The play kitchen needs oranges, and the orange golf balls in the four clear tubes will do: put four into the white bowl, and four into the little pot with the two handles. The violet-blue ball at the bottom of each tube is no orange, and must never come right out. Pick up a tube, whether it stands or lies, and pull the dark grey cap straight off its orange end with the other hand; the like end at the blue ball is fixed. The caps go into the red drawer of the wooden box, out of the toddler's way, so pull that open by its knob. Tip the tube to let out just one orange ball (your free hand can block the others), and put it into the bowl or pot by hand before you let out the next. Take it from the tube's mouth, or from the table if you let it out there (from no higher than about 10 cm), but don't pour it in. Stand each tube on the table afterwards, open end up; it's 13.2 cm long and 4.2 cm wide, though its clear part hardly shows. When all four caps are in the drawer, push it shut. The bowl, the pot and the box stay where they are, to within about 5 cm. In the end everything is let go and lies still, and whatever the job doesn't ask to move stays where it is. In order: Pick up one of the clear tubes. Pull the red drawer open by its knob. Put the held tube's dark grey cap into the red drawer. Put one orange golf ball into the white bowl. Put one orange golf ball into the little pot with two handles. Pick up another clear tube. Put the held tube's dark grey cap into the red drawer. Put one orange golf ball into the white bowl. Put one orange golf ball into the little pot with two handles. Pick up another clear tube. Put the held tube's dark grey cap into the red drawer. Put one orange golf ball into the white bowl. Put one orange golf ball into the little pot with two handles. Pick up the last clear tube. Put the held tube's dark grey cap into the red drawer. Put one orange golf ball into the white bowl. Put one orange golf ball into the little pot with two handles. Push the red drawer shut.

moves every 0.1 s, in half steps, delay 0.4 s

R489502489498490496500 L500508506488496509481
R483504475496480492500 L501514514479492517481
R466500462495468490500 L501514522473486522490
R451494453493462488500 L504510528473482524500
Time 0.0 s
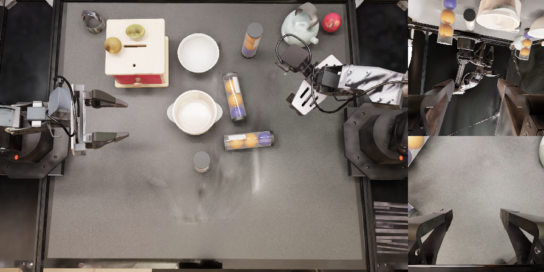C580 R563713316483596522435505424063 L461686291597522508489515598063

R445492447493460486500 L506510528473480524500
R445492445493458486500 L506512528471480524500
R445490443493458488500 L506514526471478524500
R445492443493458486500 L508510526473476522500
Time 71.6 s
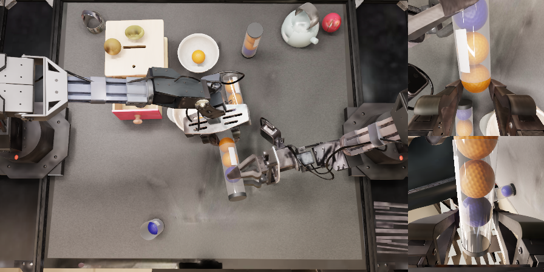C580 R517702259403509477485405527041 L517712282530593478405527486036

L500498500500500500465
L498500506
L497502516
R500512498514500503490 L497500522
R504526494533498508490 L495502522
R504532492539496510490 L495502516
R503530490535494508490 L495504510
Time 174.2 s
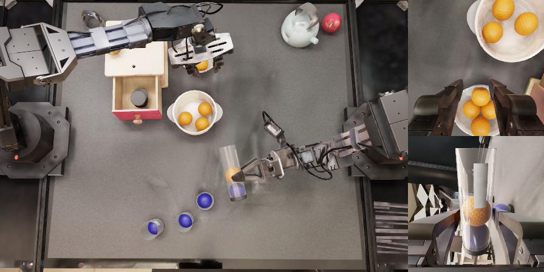C580 R520711261403509478494401485042 L505715324515599492403513477037

L525490420491502486500
L525490420491502486500
L525488418491502486500
L524486424493504488500
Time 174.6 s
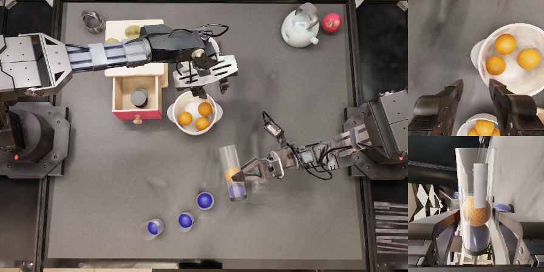C580 R520711261403509478494401485042 L510715310522597488404519479037

L520486435493504490500
L515486451494502492500
L510484461496500494500
L506482470
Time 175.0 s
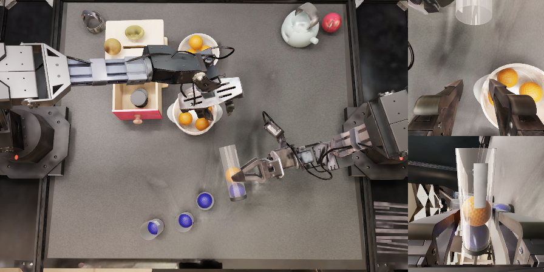C580 R520711261403509478494401485042 L513716298526595483405523481037

L506484472
L505484476498500496500
L505484484
L505482490
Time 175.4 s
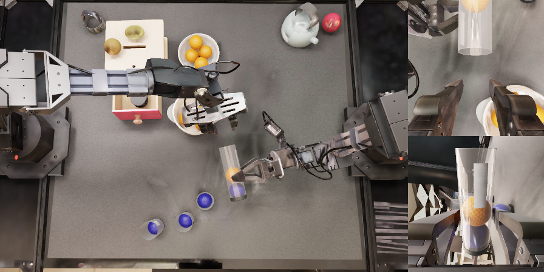C580 R520711261403509478494401485042 L516715289529594480405525482037

L503482490
L503482490
L505482486
L505482486
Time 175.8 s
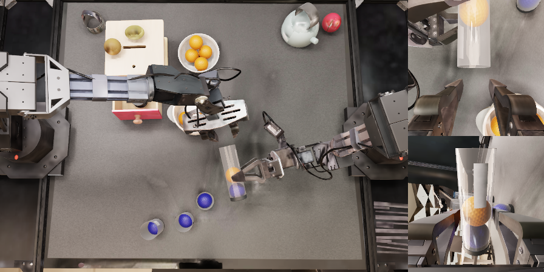C580 R520711261403509478494401485042 L516715285529594480405526483037

L505482488
L506482492
L506482498
L506482502
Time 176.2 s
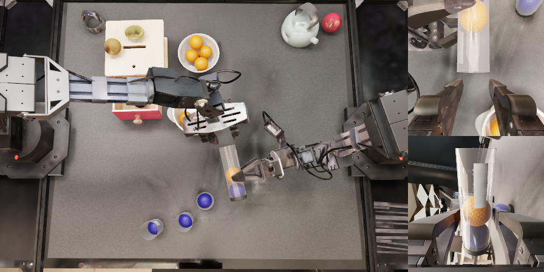C580 R520711261403509478494401485042 L516715283529594479405525483037

L506482502
L506480500
L506484502
L504490502
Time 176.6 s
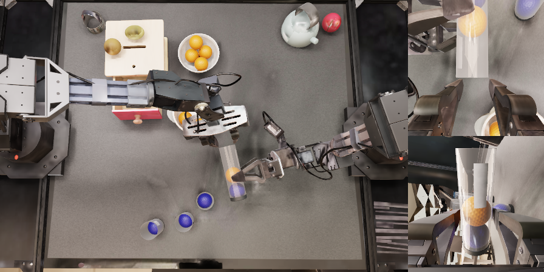C580 R520711261403509478494401485042 L516715282528594479405525483037

L504494500
L502496502
L502498502
hold
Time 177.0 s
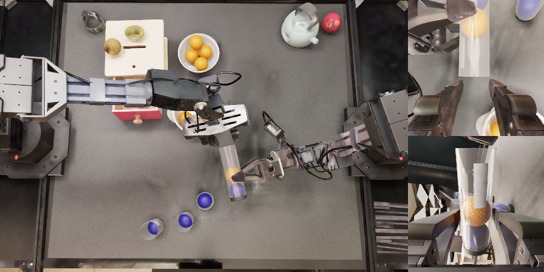C580 R520711261403509478494401485042 L516713282530593479405526483037

R502490500486502495490
R500476498469502492490
R500466498459504490490
R500464498457504490490
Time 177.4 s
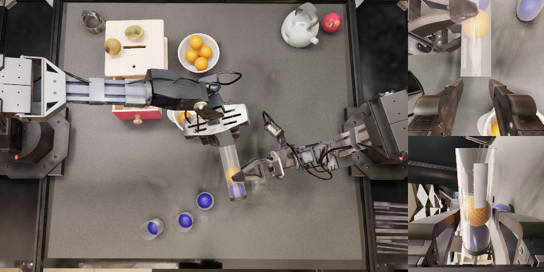C580 R520711261403509478494401485042 L517712282530593479405527482037

R500466500455502491490
R502468502457502490490
R502478502474502494490
R502488502490500497490
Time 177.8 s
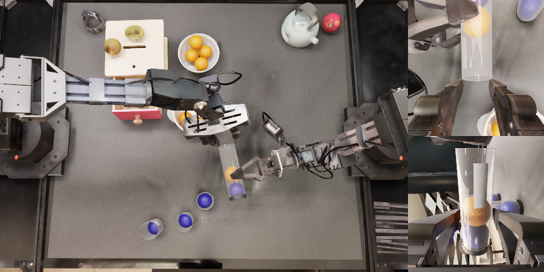C580 R519706262403510479488401508042 L517712282530593479405527482037

R502496504
R504498502
R502498504
R502498504
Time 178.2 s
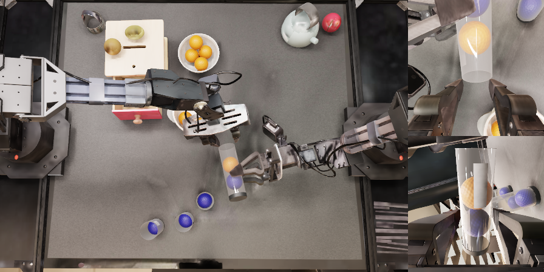C580 R519703261403509478485405527042 L517712282530593479405527482037

R502498502
hold
L500498498500502500464
L500500500500500502464
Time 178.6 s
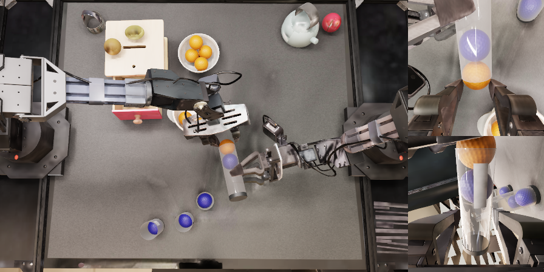C580 R519703261403510477484405527042 L517712282530593479405527482037

L500500500500500500465
L500500500500500500465
L502500500500500500465
L498502508
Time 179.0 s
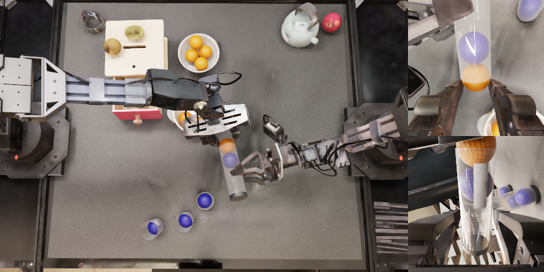C580 R519702261403510477484405527042 L517712282530593479405527482036

L497504516
R502512500516500505490 L497504520
R504522498533498508490 L495506524
R504530496539496510490 L495504520
R502528494535496508490 L493506512
R502526494528496506490 L492506508
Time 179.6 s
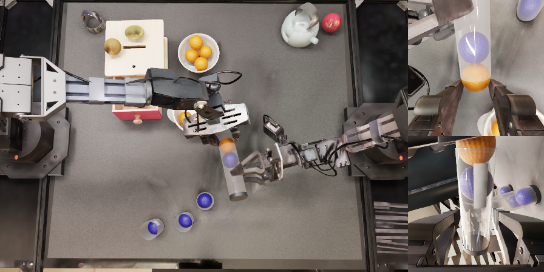C580 R519702262403509478485404525042 L517712283530593479405527482036

R502520492518498503490 L494506506
R502516494514498503490 L494506504
R500516494516498503490 L494506506
R500518492518496503490 L494506504
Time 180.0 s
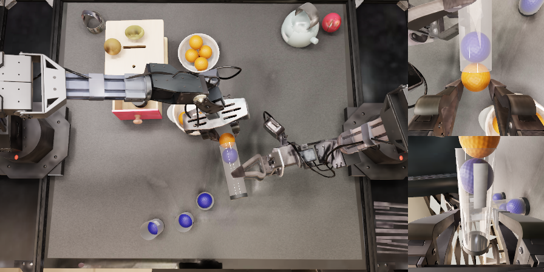C580 R520706262403509478490401505042 L517712285531593479405527482036

R500518494518496503490 L494506504
R500514494518496505490 L494504502
R498512494514498503490
R498508494508498502490
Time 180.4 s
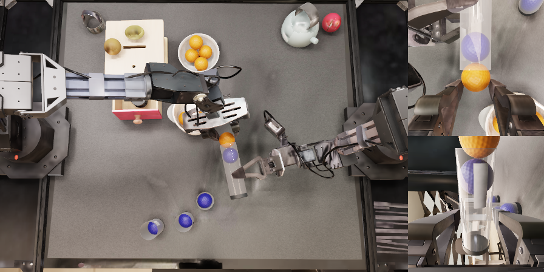C580 R520708262403509479492400495042 L516712286531593479405527482036

R496504494
R498504494
R498504494
R498504494
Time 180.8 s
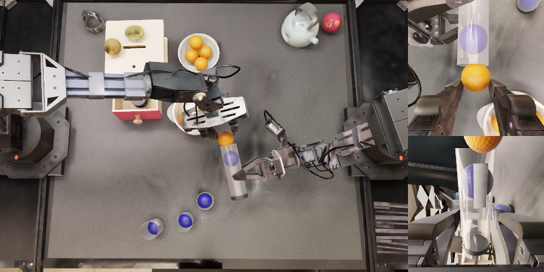C580 R520710262403510478493401486042 L516713286530593479405527482036

R498502496
R498502496
R498500496
hold
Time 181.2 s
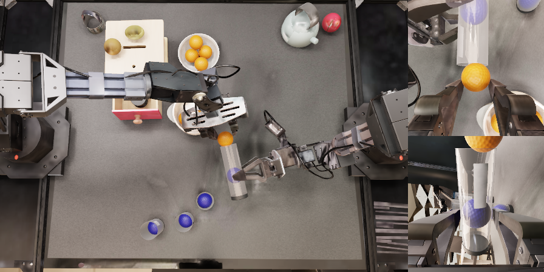C580 R520710262403510478494401485042 L516713286530593479405526482036

hold
hold
L495498516504496506490
L486496531511494511490
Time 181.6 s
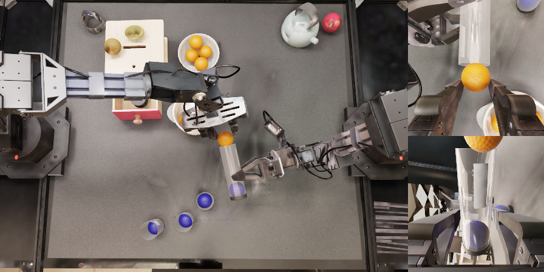C580 R520710262403509478494401485042 L516713286530593479405526482036

R500502498512498503490 L473490550517490517490
R502504496524496507490 L464482564523486521490
R502504496520498507490 L473482556519488515490
R502504494522498507490 L467482554519490517490
R500502494531496510490 L457482557521490521490
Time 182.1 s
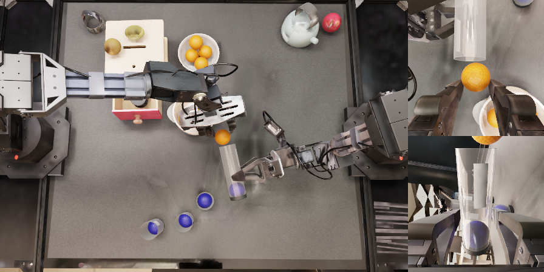C580 R520711261403509478495402482042 L512714290524596485404521482036

R500500496525496509490 L463484548519490517490
R500504498524498507490 L459490550521492517490
R500504496531496508490 L449496555525492521490
R502504498524498507490 L457502547519492519490
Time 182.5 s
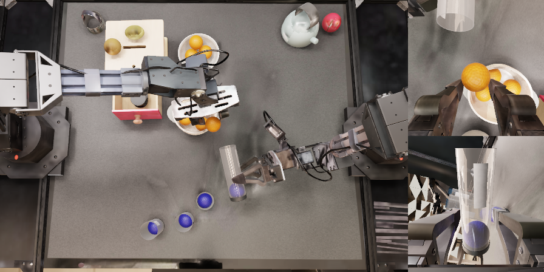C580 R520711260403509477500406465042 L505712298512599498403511479036

R502502496525496509490 L464526534517494517490
R500502494533496510490 L472546530515496515490
R500504494539496512490 L483558519511498511490
R502504494539496514490 L491566511504498508490
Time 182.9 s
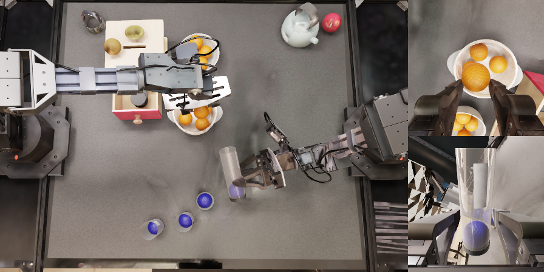C580 R520712260403508477505414449042 L498711306501599510403504477036

R500504494539496514490 L496560502502498506490
R500504496539496512490 L496554502
R502504494539496512490 L494538502
R502504494539496512490 L492526502
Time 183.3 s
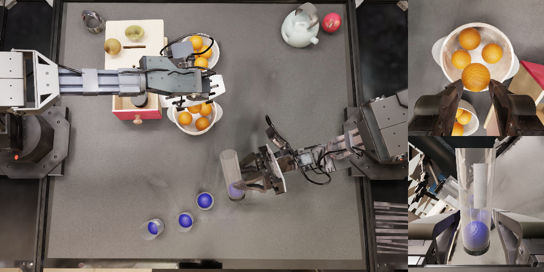C580 R520712259403507476511427433042 L495716309497599516403501476036

R500502494537496514490 L494516502502498504514
R500504494537496514490 L494516500500498504510
R500504494537496514490 L494516502500496504508
R502504492539496514490 L492516502
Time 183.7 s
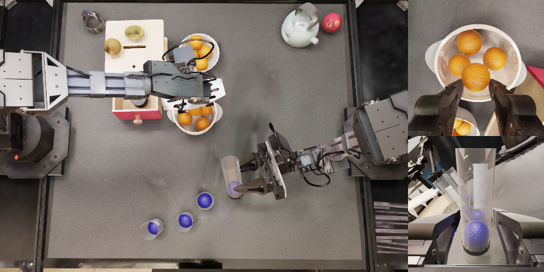C580 R520713258403506475519452415042 L495721309497599516403501476036

R502504494539496514490 L494498500
R502506494539496512490 L496478502
R500514494525498509490 L498452492502502502462
R500520494512498505490 L503424482506506500462
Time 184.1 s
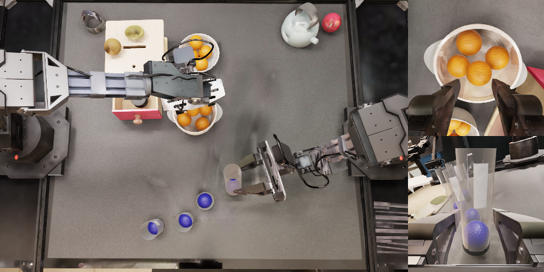C580 R520715257404505474524478406042 L495722309496599516403500475045

R502516496 L509432483504506498476
R502514500 L500452460508510498500
R502514498 L489468443512514499500
R500516500 L477474423514518501500
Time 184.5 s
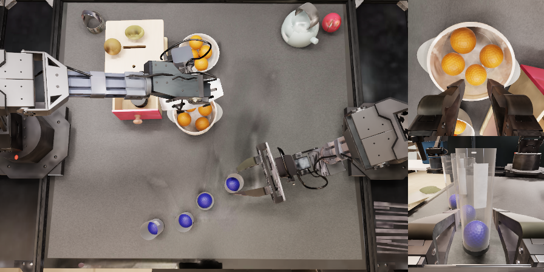C580 R520717256404504473527498404042 L493718309492598517403497475012

R502510500 L462488426514518501500
L448500439514516501500
L441506449514514501500
L460504468510510499500
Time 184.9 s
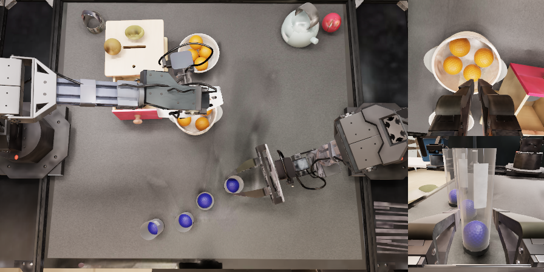C580 R520720256404504473527499404042 L491713300493597523402497482004

L454508475510510499500
L445518479512510497500
L432522476514512499500
L453516481510510499500
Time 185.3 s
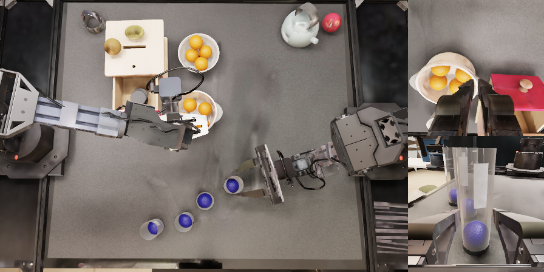C580 R520720256404503473527499404042 L482714290494595531401497490004

R500502500500500498523 L452522495510508499500
R500502500500500498523 L442530509512504497500
R500502502500500498520 L434536510514504499500
L445532511512504499500
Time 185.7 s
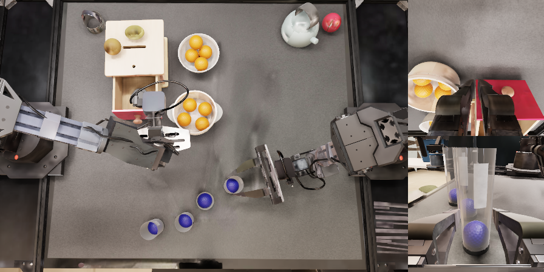C580 R520720256404503473527499404042 L473718286496592538400497496004

L455530519510500499500
R512494505 L475518516506500500500
R525492509 L486508509
R547480515 L496500504
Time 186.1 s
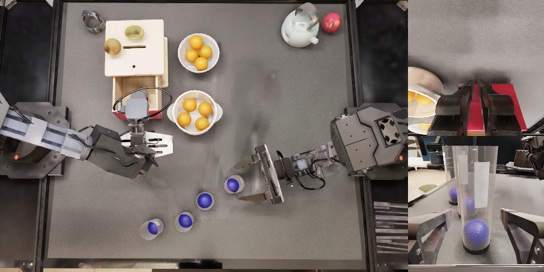C580 R520721256404504472528498404063 L463723288498590544400499497004

R561466520 L496502502
R555468519
R545464513
R535460510
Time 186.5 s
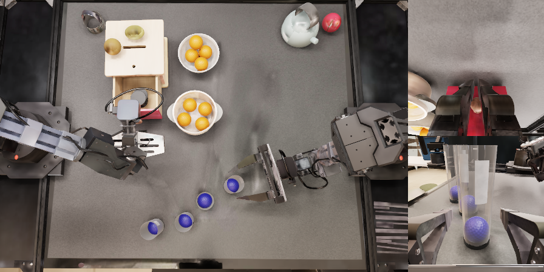C580 R524720257404505472528498404063 L460725289498589546400499497004

R529462508
R524468507
R520474505
R514480503
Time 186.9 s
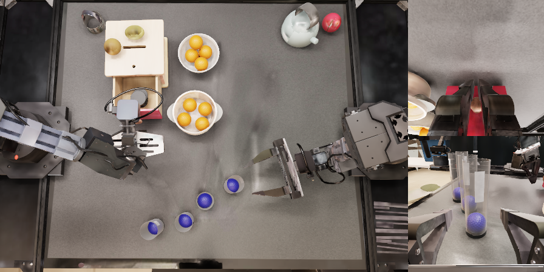C580 R532714259404504472528498404063 L460725290498588547400499497004

R512484501
R512486501
R510488499
R508488500
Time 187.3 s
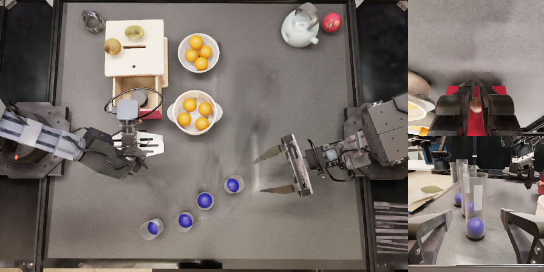C580 R535710260404504473527498404063 L460725290498588547400499497004

R508488500
R510488501
R508492500
R504496498
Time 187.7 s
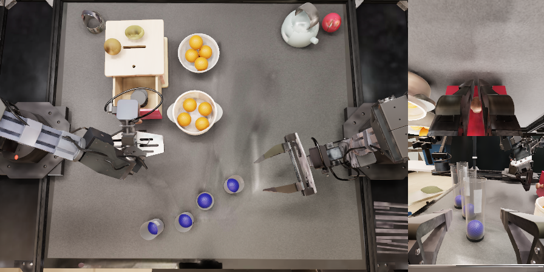C580 R536707261404504473527498404063 L460725290498588547400499497004

R504500498
R504500498
R504500498
R504500498
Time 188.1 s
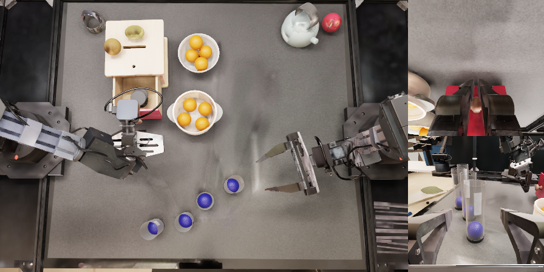C580 R537706261404504473527498404063 L459725290498588547400499497004

hold
hold
hold
hold
L501500516
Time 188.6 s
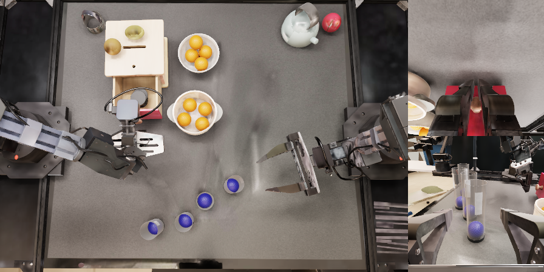C580 R537706261404504473527498404063 L459725290498588547400499497004

L500500532
L499500556
L498498574
L499496584
L499496588
L498496568
L498498566
L498498572
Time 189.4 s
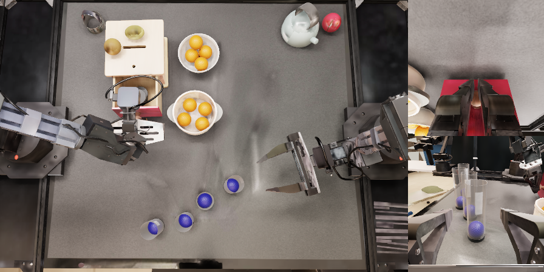C580 R538706261404504472527498404063 L459726301498588547400498498004

L497498558
L499496544
L500496534
L500496536
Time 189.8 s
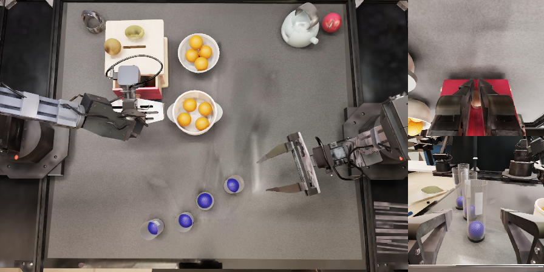C580 R538706261404504472527498404063 L459726313498588547400498498004

L500496538
L502494526
L503496514
L504484498
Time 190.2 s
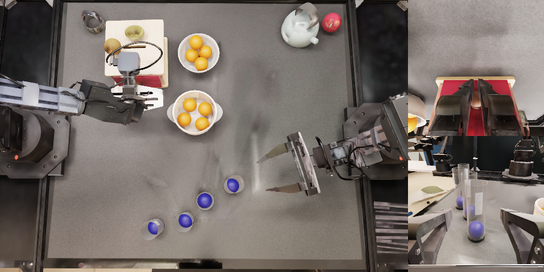C580 R538706261404504472527498404063 L458726319497588547400498497004

L503474484
L506444460502498498536
L511420441502500496536
L513422447500502496523
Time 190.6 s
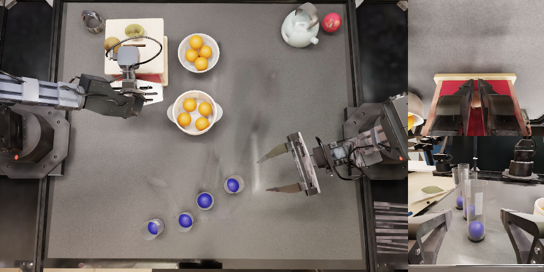C580 R538706261404504472527498404063 L458726321497588547400498497004

L514436463500500496505
L509464481
L510480491
L512490495
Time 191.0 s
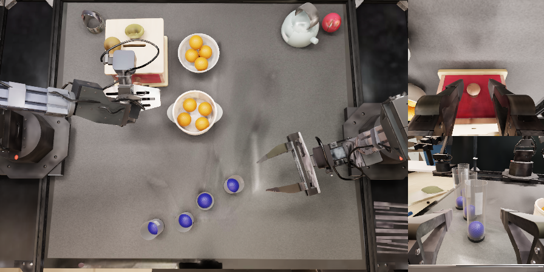C580 R538706261404504473527498404063 L458716313497588548400498497039

L512492497
L510492497
L510492497
L508494500
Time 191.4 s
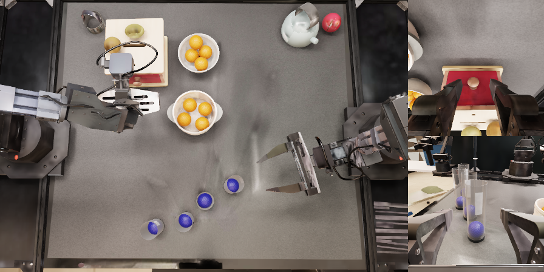C580 R538706261404504473527498404063 L457712312496588548400497495040

L504496500
L504496500
hold
hold
hold
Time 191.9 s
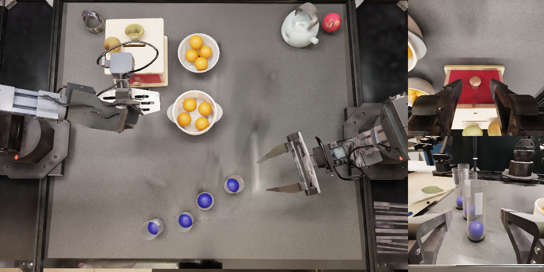C580 R538706261404504473527498404063 L458711311497588548400499496040

hold
hold
hold
hold
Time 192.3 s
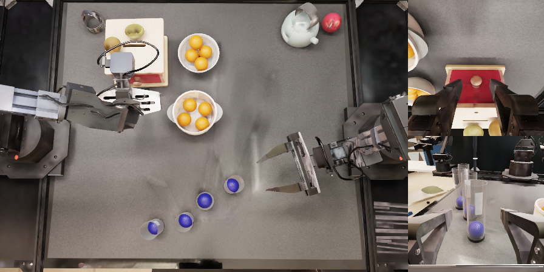C580 R538706261404504473527498404063 L459711311497588547400499496040

hold
hold
hold
hold
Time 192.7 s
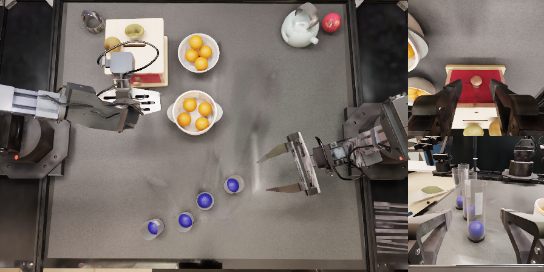C580 R538706261404504473527498404063 L459711311497588547400499496040

hold
hold
hold
hold
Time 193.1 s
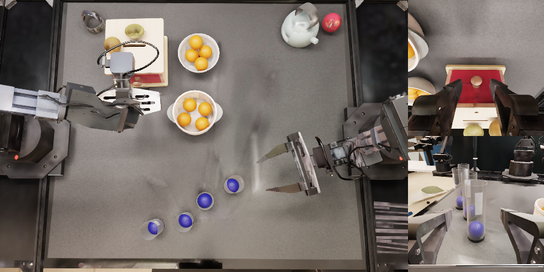C580 R538706261404504473527498404063 L459711311497588547400499496040

done
